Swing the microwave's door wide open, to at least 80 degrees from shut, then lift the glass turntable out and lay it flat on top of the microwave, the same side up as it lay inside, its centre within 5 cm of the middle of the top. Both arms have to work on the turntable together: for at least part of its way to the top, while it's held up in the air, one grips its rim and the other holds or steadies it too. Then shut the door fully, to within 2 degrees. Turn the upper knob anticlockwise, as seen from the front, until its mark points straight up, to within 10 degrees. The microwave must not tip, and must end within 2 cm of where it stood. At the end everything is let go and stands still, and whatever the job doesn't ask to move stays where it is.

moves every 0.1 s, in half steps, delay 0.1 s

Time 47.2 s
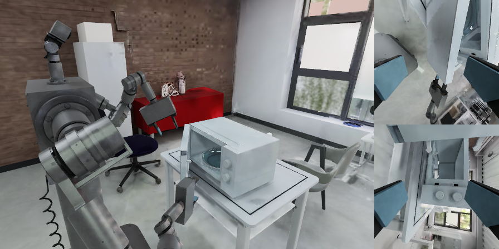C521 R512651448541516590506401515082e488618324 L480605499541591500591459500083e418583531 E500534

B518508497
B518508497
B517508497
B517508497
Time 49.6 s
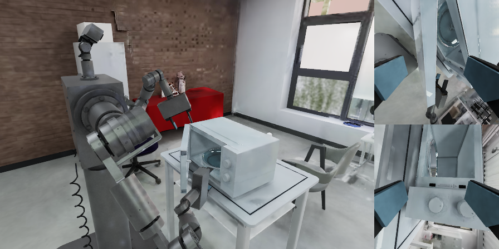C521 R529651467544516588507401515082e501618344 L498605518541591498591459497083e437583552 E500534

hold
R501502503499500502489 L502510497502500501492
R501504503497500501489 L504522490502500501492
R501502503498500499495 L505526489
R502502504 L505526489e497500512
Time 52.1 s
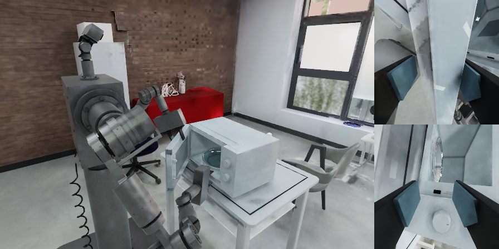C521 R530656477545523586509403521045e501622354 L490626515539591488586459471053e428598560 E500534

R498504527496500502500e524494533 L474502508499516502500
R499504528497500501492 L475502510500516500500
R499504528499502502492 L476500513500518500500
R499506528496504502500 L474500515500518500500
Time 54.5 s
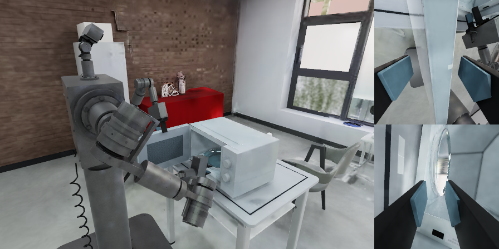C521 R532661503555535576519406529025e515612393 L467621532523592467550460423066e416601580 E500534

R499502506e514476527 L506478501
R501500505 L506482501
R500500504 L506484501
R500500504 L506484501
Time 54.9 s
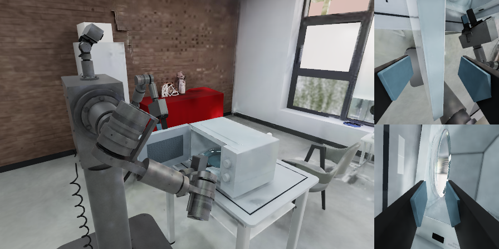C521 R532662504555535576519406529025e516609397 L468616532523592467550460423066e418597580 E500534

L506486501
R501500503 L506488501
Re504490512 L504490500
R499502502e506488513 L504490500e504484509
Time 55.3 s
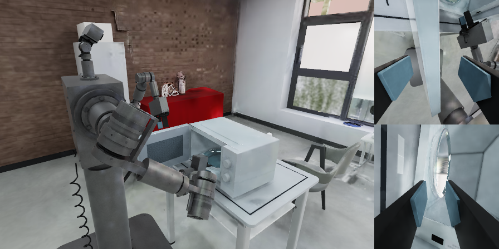C521 R532662504555535576520406529025e516609398 L469613532523592467550460423066e420595580 E500534

R500500504 L504490500e503484511
L502492501
L502494501
L502494501
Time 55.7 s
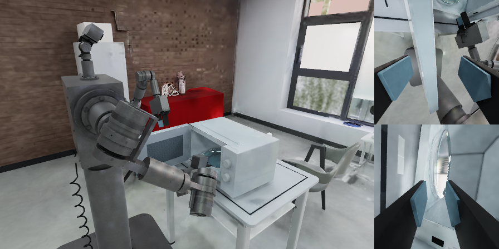C521 R532662505555535576519406529025e517607399 L470611532523591466550459423066e421592581 E500534

R499500502 L502494501
L503494499
R501500503 L503496499
L502496501
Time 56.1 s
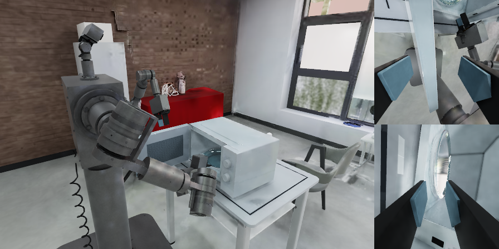C521 R532662505555535576519406529025e517607400 L470610532523592467550460423066e421591581 E500534

hold
R499500502 L502496501
R500500504 L502496501
R500502504 L502496501
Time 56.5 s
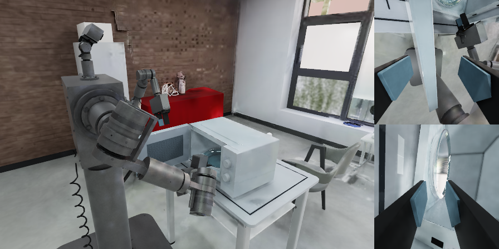C521 R532662506555535576519406529025e516607400 L470610533523592467550460424066e421591581 E500534

R500502504
R501500505
R501500503
R501502503
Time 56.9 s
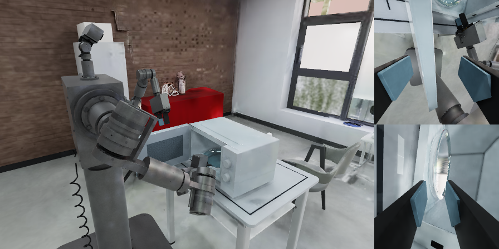C521 R532662506555535576519406529025e516607401 L470609533523592467550460424066e421590582 E500534

R500502504
R500500504 Le498492508
Le496492510
hold
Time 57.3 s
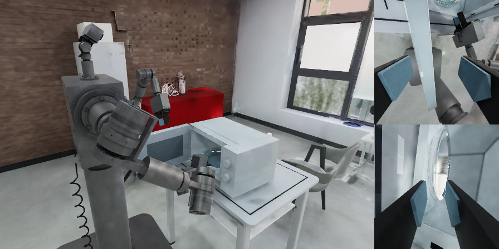C521 R532662507555535576519406529025e516607401 L470609532523591466550459423066e421590582 E500534

hold
hold
hold
hold
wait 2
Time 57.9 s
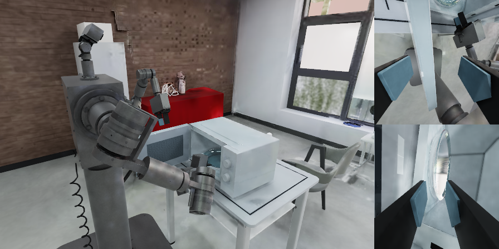C521 R532662507555535576519406529025e516607402 L470609532523591466550459423066e421589582 E500534

R505506510499500502500
R512510519
R514510523497500501500
R513510522
R511508521
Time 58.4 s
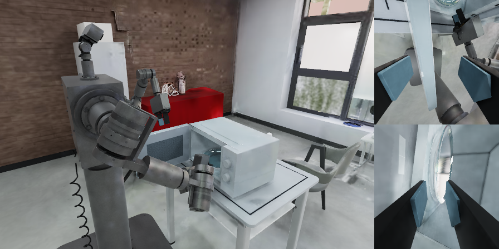C521 R535664511555536575521407530025e515607405 L470609532523591466550459423066e421589582 E500534

R512508519499500502500
R511508516
R509506515
R506506513
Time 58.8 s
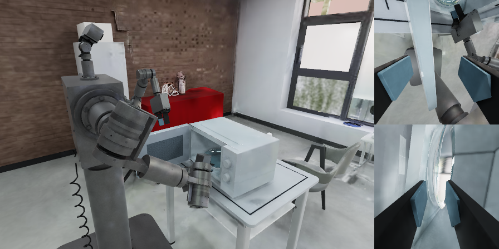C521 R537666515555537575521407531025e513607408 L470609532523591466550459423066e421589582 E500534

R505504510497500501500e489510503
R505504510e490510501
R505504510
R506502509
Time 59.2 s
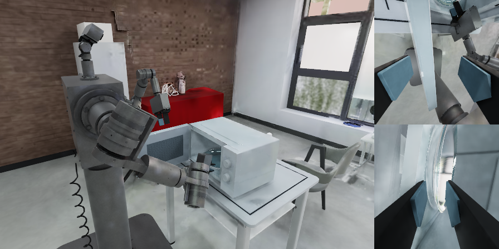C521 R539667517555539574521408532025e511608409 L470609532523591466550459423066e421589582 E500534

R505500508
R505500508
R505502508
R505502508
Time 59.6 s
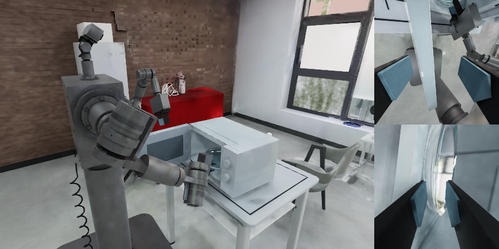C521 R540668519555539574522408532025e510608411 L470609532523591466550459423066e421589582 E500534

R503500507
R504500505
R504500505e492508498
R502500504e492510498
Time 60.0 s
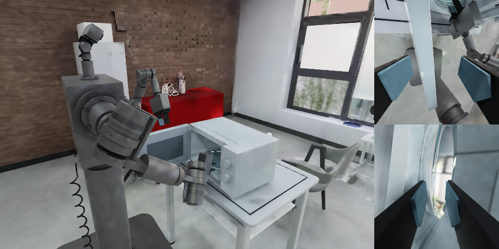C521 R541668520554538575522408532025e509608412 L470609532523591466550459423066e421589582 E500534

R501502503
R502502504
R502502504
R502500504
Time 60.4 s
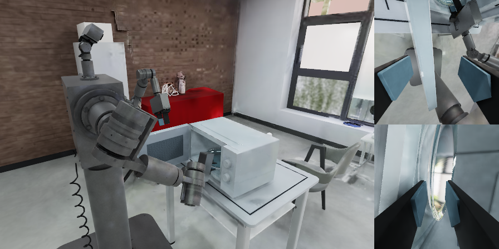C521 R541668521554538575521408532025e508608412 L470609532523591466550459423066e421589582 E500534

R502500504
R502502504
R502500504
R502500504
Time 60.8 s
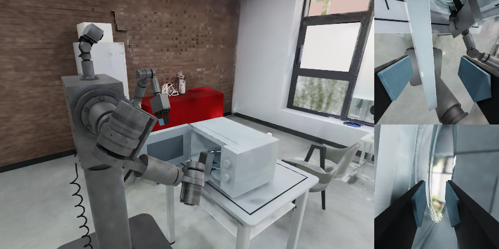C521 R542668522555538575522408532025e508608413 L470609532523591466550459423066e421589582 E500534

R502502504
hold
hold
hold
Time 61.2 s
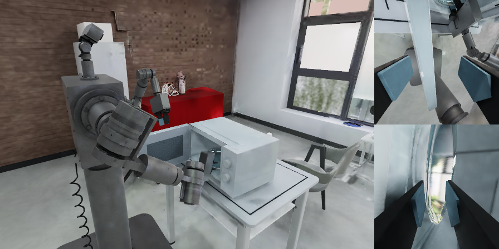C521 R542668522555538575522408531024e507608413 L471609532523591466550459423066e421589582 E500534

hold
R500500500500500500476
R500500500500500500476
R500498500500500500488
R500498500500500500488
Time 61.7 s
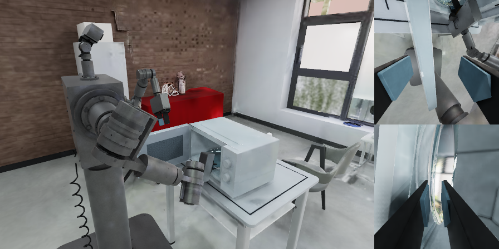C521 R542668522554539574523408532013e507609413 L471609532523591466550459423066e421589582 E500534

R500500500500500500488
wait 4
R498488499510500492490
R497476498522500483490
R496482495519500488490
R495480497517500487490
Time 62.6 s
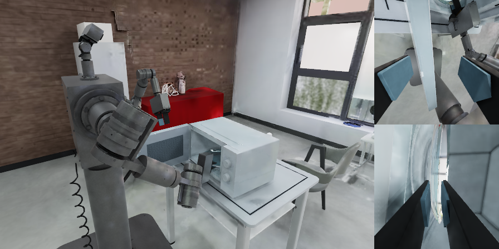C521 R541666522556528578515404523012e505611412 L470609532523591466550459423066e421589582 E500534

R495472497523500486490
R493480496518500490490
R490484494509500494490
R485482491508500495490
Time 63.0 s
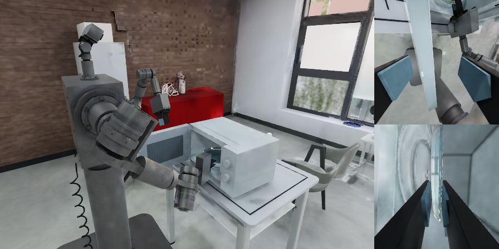C521 R540661521558512581506401511012e502614412 L470609532523591466550459423066e421589582 E500534

R483480490510500495490
R483482490510500495490
R483482490508500495490
R485484491508500495490
